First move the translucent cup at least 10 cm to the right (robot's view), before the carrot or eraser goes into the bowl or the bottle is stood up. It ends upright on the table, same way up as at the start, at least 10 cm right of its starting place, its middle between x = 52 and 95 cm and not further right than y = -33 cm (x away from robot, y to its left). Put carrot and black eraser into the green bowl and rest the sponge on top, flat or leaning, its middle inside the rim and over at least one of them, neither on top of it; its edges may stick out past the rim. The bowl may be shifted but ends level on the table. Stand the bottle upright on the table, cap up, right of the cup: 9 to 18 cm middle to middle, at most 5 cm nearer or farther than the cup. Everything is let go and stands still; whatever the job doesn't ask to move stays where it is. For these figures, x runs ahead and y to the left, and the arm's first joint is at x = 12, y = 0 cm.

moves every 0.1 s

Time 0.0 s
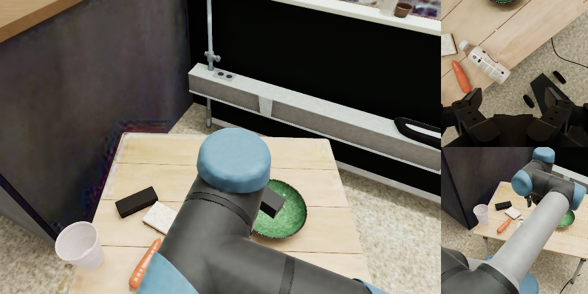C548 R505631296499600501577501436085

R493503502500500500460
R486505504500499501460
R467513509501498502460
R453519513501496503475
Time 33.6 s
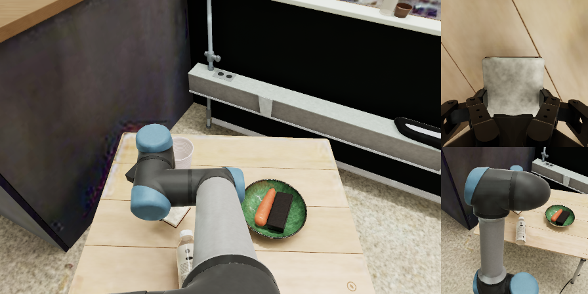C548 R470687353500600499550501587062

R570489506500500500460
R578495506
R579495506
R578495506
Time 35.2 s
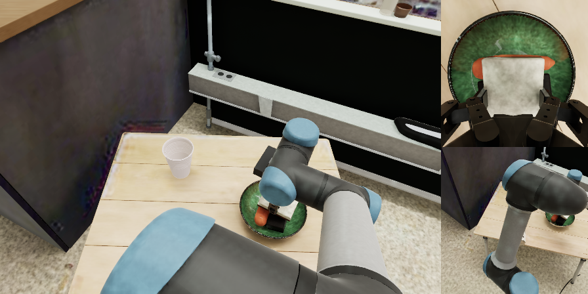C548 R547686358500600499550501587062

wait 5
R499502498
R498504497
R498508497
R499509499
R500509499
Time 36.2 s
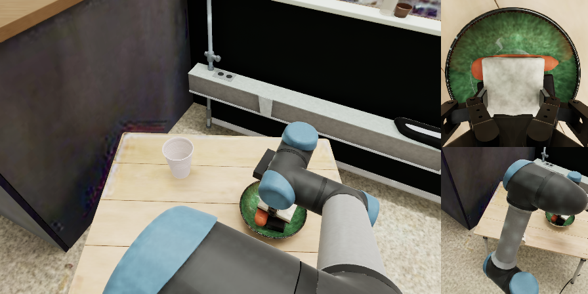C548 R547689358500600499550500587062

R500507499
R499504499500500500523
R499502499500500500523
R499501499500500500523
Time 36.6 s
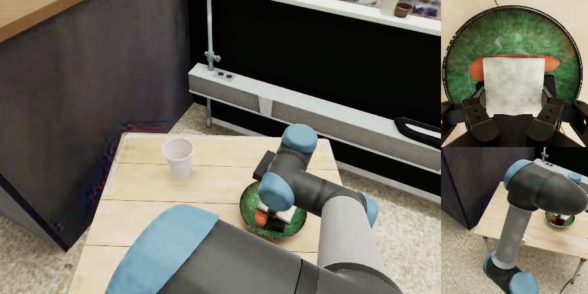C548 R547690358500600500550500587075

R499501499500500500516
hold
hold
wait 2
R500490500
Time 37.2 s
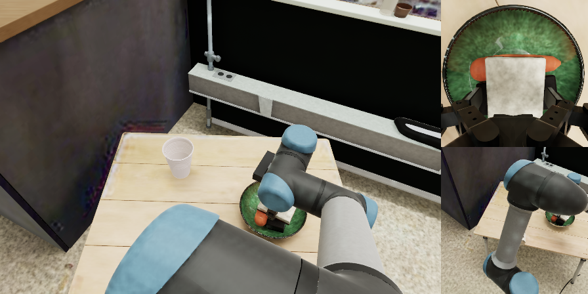C548 R547690358500600499550500587084

R500481500
R495468498500501499500
R491462496499503499500
R474471488496510497500
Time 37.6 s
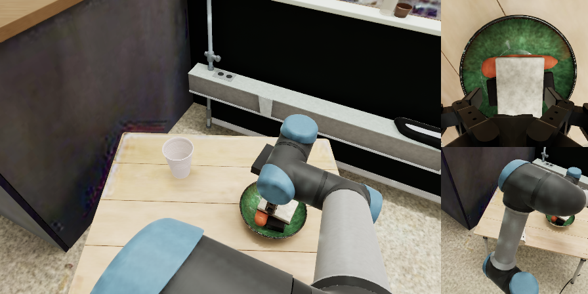C548 R545681356501600498552502585084

R461484482494516495500
R443497473492522492500
R437499469490524492500
R431501466489525492500
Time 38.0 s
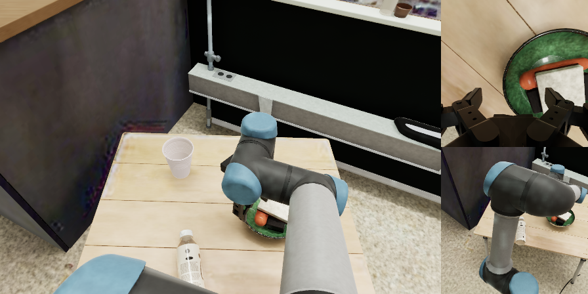C548 R525679347507599486573505568084

R432500466489525492500
R432500465490526492500
R432501465490526492500
R434501467490525492500
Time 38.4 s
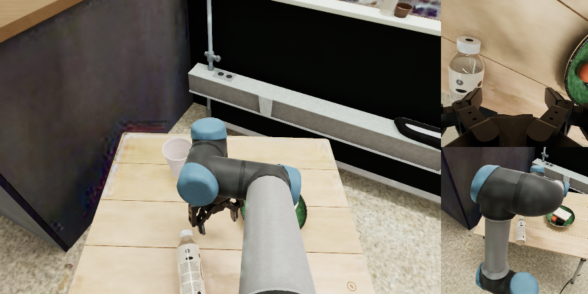C548 R501680334510595470591504540084

R436501469490523492500
R451503477492518494500
R465506483494513496500
R483512493497507499500
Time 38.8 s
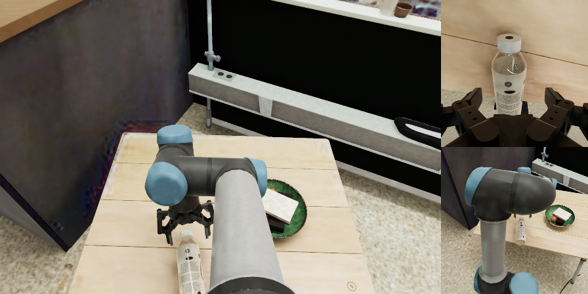C548 R484682326509591459598500520084

R492516497499503500500
R499512501
R500506500
hold
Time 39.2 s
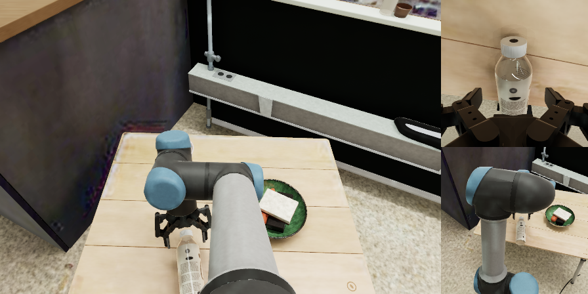C548 R483686326508591458598500519084

hold
R501503496
R502505493500501500500
R502511490
R502514492
R502517492
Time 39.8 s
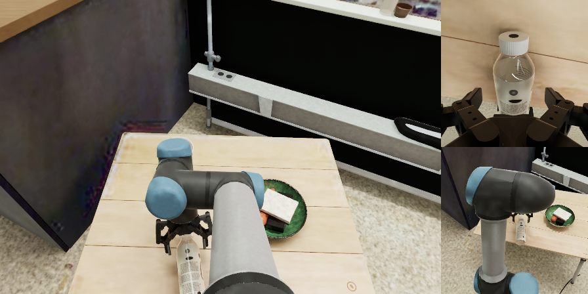C548 R484690322508591458598500518084

R502517492
R502518491
R502518491
R502517492
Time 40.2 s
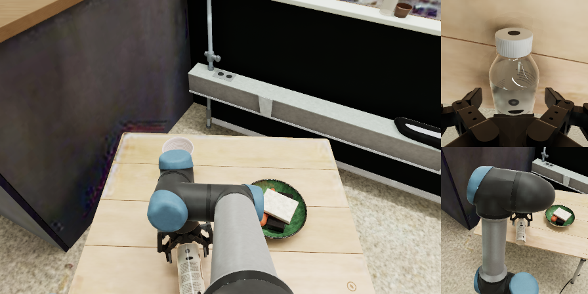C548 R484696319508591459598500518084

R502514494
R502510496
R502507497
R501504498499500500460
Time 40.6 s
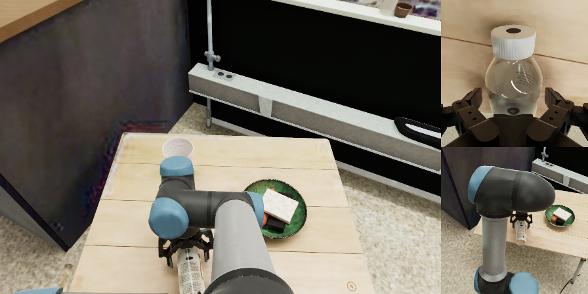C548 R484699318508591458598500518084

R501502499499500500460
R500500500500500500460
R500500500500500500460
R500500500500500500460
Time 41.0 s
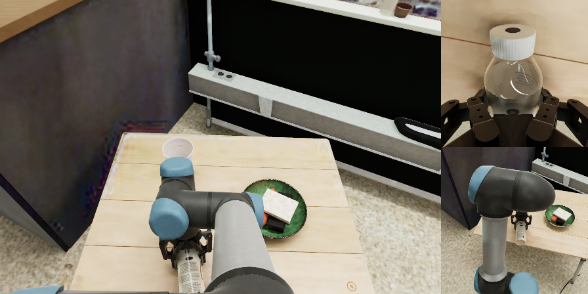C548 R484700318508590458598500518060

R500500500500500500460
R500500500500500500460
hold
R500490500
R500481500
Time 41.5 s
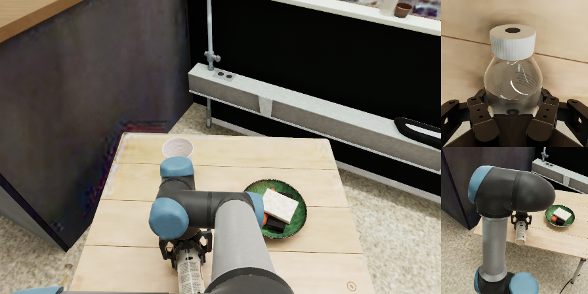C548 R484698318508590458598500518060

R501459502501500500490
R501444505502500501490
R505444521511499503490
R507456534518498505490
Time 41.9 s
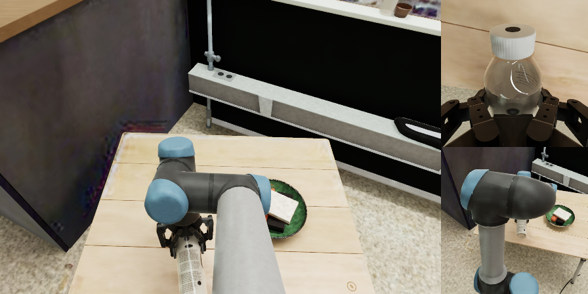C548 R485683319507592460598501518060

R512474555529497508490
R515483567535497510490
R518489576540496511490
R518488576540496511490
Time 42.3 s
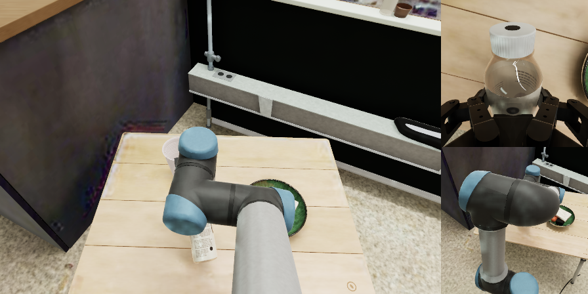C548 R490677342497600500597503523060

R517488575540496511490
R517488575539496512490
R517489574539496512490
R517490574539495512490
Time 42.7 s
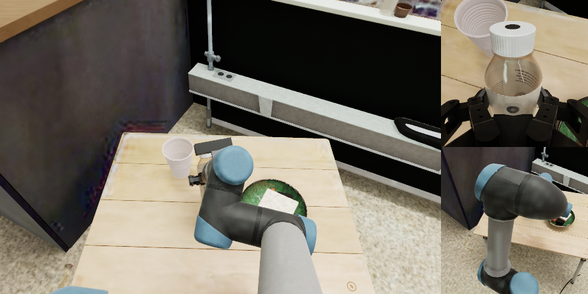C548 R497672373480582553595504530060

R517491572538496511490
R516491570537496511490
R513493557530497509490
R511496543523497507490
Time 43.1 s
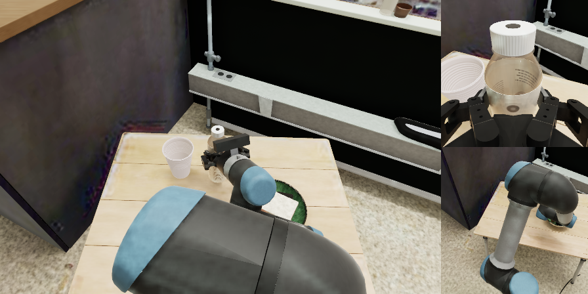C548 R502669396468550581593501536060

R506505523512499503490
R504512511505500501490
R501511502
R501505501
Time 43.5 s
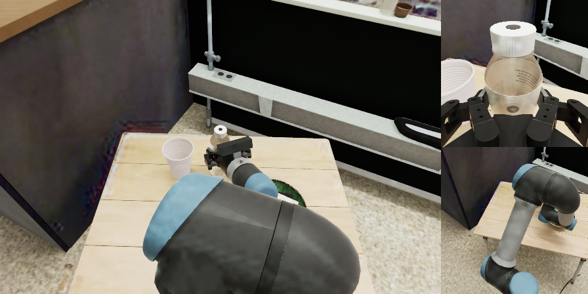C548 R503672400467543584593500536060

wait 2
R500501501
R501502502
R501505501
R500507501
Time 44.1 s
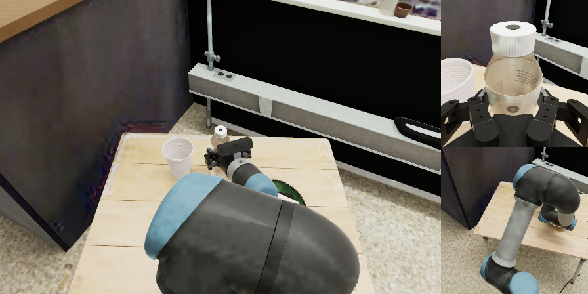C548 R503673400467543584593500536060

R500508500
R500508500
R500505500
R500504500
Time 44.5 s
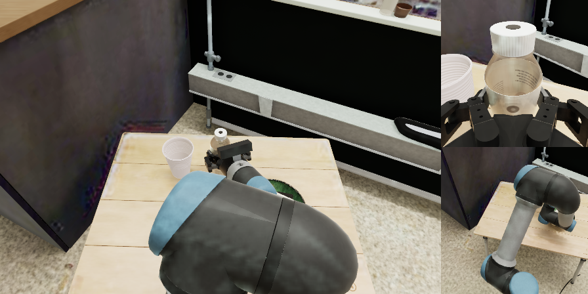C548 R503675400467543584593500536060

R500501501500500501525
R500500501501500501525
R500500501501500500525
R500500500500500500519
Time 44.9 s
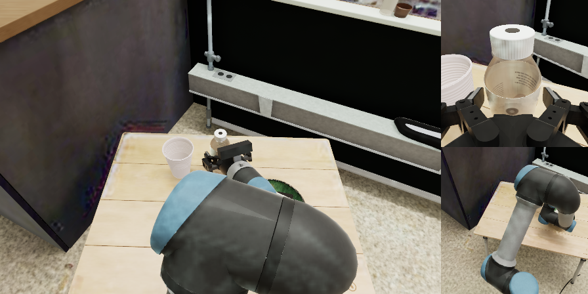C548 R503675400467542584593500536082

R500500500500500500506
hold
hold
hold
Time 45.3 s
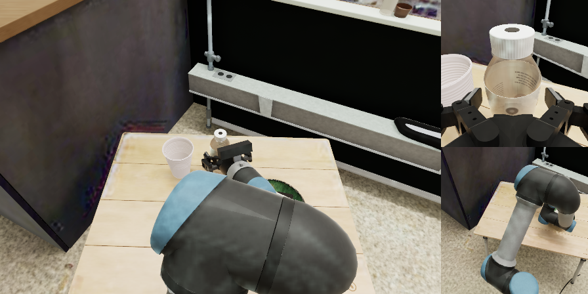C548 R503675400467542584593500536085

hold
R502498495
R504495490
R509488477
R513482467
R515474462
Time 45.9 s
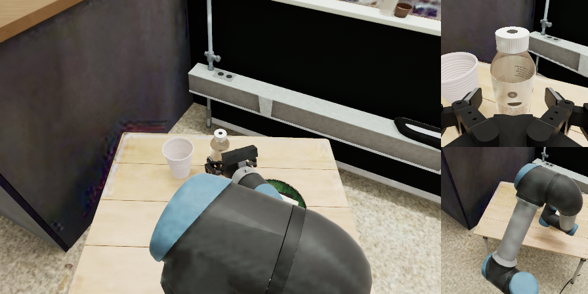C548 R507672392467542584593500536085

R515470464
R511466472
R509465477
R505471486
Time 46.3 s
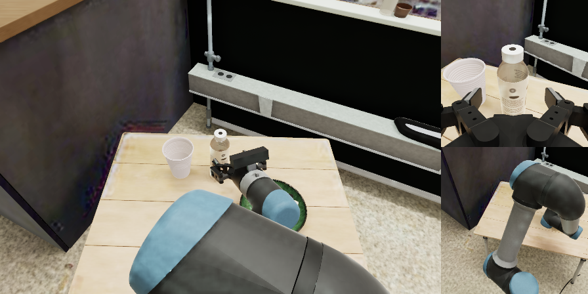C548 R511661382467542584593500536085

R504479490
R501490496
R500495497
hold
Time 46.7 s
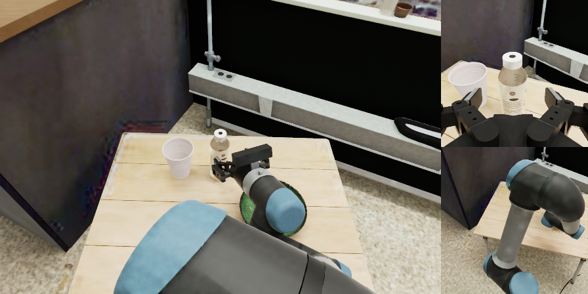C548 R511657380467542584593500536085

hold
hold
hold
hold
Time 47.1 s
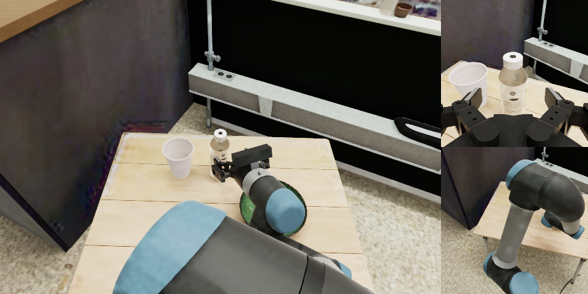C548 R511657380467542584593500536085

hold
hold
hold
hold
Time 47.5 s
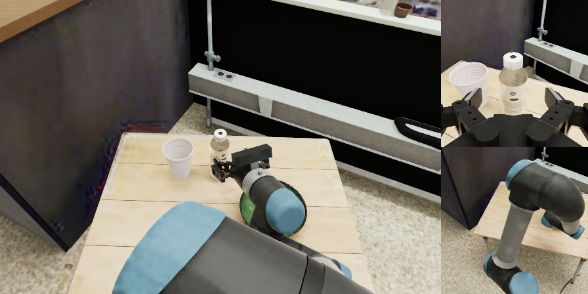C548 R511657380467542584593500536085

hold
hold
hold
hold
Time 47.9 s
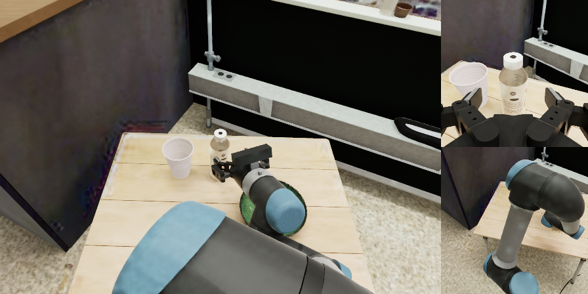C548 R511657380467542584593500536085

done
